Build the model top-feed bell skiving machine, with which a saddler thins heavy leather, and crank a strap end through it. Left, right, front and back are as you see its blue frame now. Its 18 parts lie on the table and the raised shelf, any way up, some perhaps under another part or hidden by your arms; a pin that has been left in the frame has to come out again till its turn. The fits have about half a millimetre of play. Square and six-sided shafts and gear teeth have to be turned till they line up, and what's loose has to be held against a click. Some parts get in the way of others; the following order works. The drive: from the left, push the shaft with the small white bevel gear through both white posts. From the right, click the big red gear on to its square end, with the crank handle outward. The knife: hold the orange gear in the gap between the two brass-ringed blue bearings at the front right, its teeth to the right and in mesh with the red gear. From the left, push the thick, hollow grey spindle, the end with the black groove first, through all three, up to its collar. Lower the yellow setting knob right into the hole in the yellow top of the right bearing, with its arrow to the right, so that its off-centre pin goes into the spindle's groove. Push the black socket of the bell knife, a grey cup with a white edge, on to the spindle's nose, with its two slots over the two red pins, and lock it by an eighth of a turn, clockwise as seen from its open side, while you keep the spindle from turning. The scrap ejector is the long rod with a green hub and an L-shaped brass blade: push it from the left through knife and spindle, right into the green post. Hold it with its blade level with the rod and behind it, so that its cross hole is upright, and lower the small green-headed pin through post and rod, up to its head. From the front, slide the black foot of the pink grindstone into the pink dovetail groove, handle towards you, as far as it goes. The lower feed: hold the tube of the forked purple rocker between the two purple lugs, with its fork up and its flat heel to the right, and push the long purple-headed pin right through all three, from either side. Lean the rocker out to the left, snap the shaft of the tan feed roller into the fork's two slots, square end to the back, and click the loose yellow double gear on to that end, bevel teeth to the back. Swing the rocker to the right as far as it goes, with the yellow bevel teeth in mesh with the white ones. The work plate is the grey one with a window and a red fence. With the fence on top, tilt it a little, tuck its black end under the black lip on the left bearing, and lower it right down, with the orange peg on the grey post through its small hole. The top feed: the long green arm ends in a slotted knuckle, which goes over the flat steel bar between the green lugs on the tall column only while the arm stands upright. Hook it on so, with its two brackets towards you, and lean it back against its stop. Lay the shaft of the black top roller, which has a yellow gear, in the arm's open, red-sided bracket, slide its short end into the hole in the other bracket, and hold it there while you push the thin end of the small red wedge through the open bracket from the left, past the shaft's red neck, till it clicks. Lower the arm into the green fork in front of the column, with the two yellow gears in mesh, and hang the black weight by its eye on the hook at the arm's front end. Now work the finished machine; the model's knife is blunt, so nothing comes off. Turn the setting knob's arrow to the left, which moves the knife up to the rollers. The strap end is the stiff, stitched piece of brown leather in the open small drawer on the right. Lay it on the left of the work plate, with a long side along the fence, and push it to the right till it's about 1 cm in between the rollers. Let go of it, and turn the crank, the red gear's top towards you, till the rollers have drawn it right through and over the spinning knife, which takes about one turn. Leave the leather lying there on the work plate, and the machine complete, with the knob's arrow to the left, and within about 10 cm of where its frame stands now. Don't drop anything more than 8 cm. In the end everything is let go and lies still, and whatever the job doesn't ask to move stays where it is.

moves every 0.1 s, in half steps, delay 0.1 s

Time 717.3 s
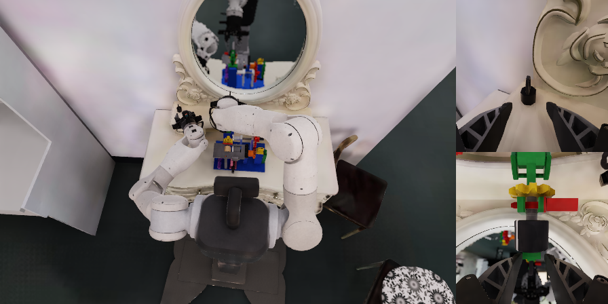C562 R504734441504564577400500506031e545651341 L442781456464538585592500539044e420758338

R501508510
R503506510e509508513
R501506510e509508513
R501508508
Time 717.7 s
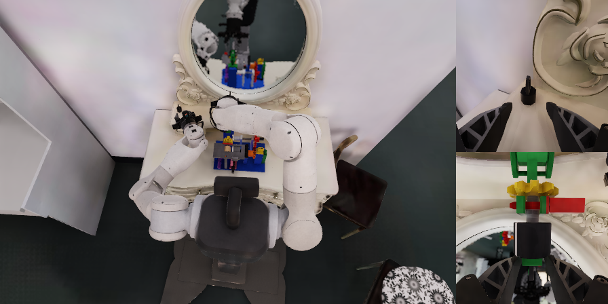C562 R504735443505564577400500506031e545653343 L442781456464538585592500539044e420758338

R500504506
R502504506
R503506508
R503508510
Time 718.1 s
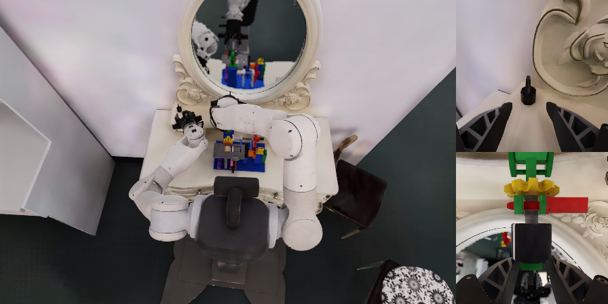C562 R504736444504564577400500506031e546654345 L442781456464538585592500539044e420758338

R501506510
R501506508
R501506508
R502506506
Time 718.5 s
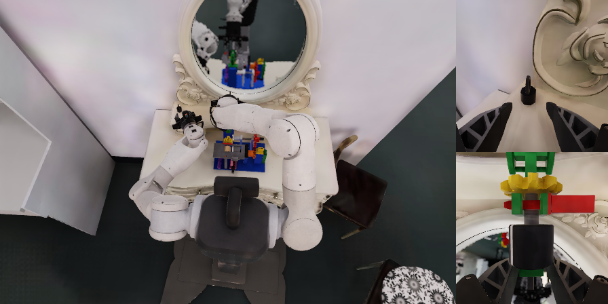C562 R504737445504564577400500506031e545655346 L442781456464538585592500539044e420758338

R502504504
Re508504505
R502500502500498500495e508502505
R502500500498500502495
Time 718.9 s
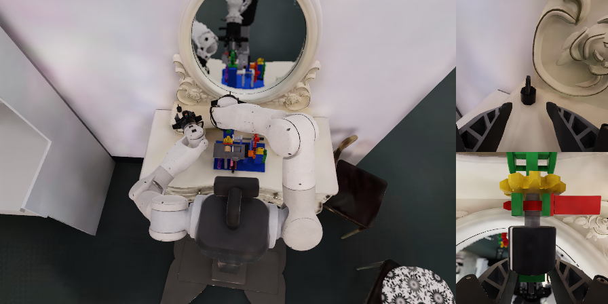C562 R504738446504564577400500506029e546656346 L442781456464538585592500539044e420758338

R502500500500500500495
R502498500500500500495
R502498502500500500495
R502498502500500500495
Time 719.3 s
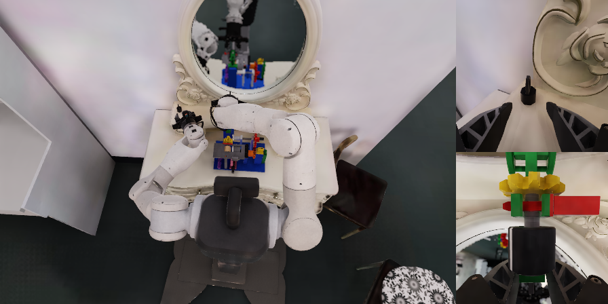C562 R504738446504564577400499506022e546656347 L442781456464538585592500539044e420758338

R502500500500500500495
R502500500500500500495
R502500500500500500495
R502498502500500500495
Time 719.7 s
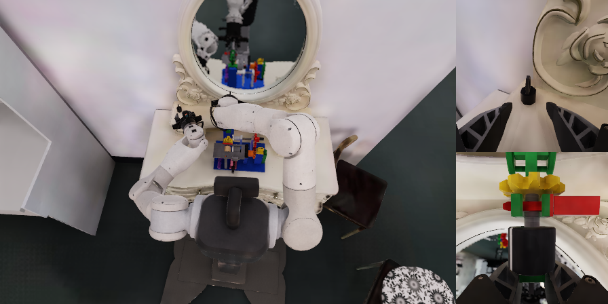C562 R504738446504564576400499506015e546656347 L442781456464538585592500539044e420758338

R502498502500500500495
R502498500500500500495
R502500500500500500495
R502500502500500500495
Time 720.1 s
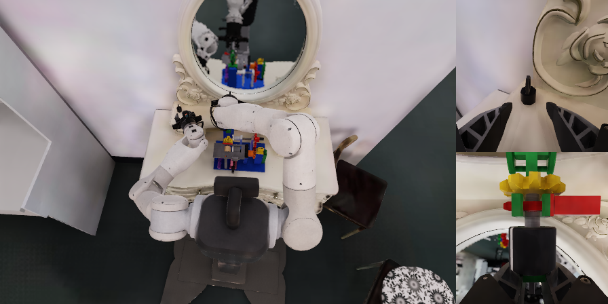C562 R504738446504564576400500506012e546656347 L442781456464538585592500539044e420758338

R500498502500500500495
R500498500500500500508
R502498500
R502500500
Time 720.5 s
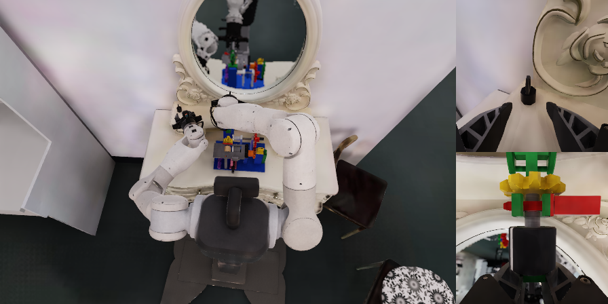C562 R504738446504564576400500506012e546655346 L442781456464538585592500539044e420758338

R500500502
R501494490496500500500
R500488478490500501500
R498486474490500501500
R498488476490500501500
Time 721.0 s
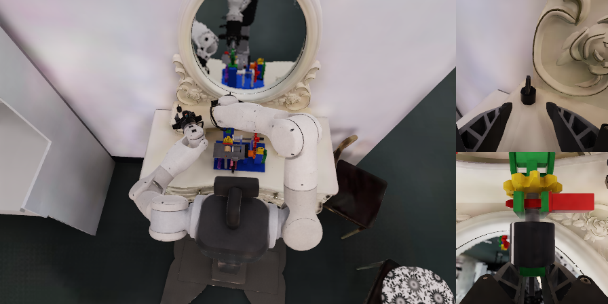C562 R504737442504568573400500506012e548654345 L442781456464538585592500539044e420758338

R498488474488500501500
R498488474490500501500
R498488472490500501500
R498490470490500501500
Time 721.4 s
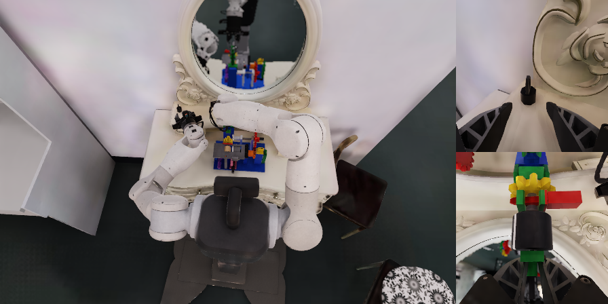C562 R504735438504573569400500506012e549652343 L442781456464538585592500539044e420758338

R498492474490498501500
R498494472490498501500
R500494470488500501500
R498494472490500501500
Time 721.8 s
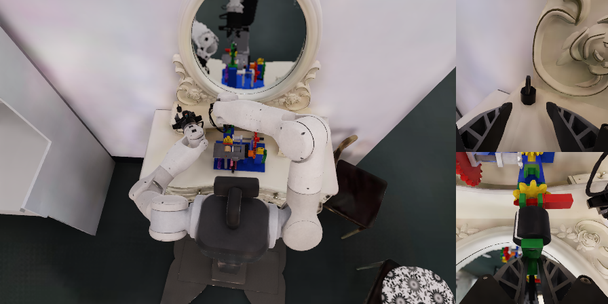C562 R503734431503578562400500506012e551650341 L442781456464538585592500539044e420758338

R498496474490500501500
R500498470488500501500
R500500472490500501500
R498500472490500501500
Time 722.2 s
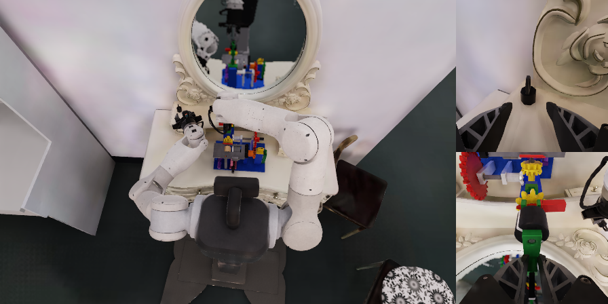C562 R503734427503582557400500506012e553649339 L442781456464538585592500539044e420758338

R497502468488500501500
R498502470490500501500
R500504472490498501500
R500506470488498501500
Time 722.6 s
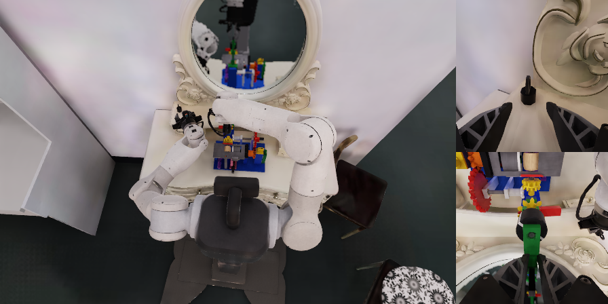C562 R503734420503587550400500506012e554648338 L442781456464538585592500539044e420758338

R500506472488500501500
R498508474490500501500
R498510472490500501500
R500510472490500501500
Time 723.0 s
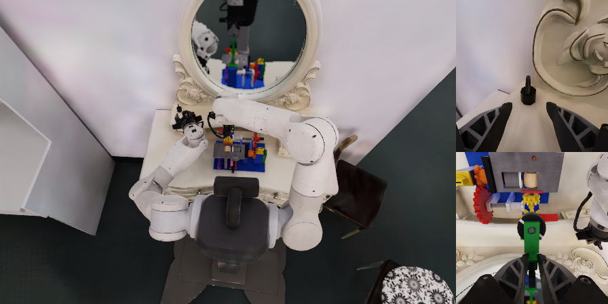C562 R502736415502590543400500506012e555648338 L442781456464538585592500539044e420758338

R500512474488500501500
R500514474488500501500
R498514476490500501500
R498516476490498501500
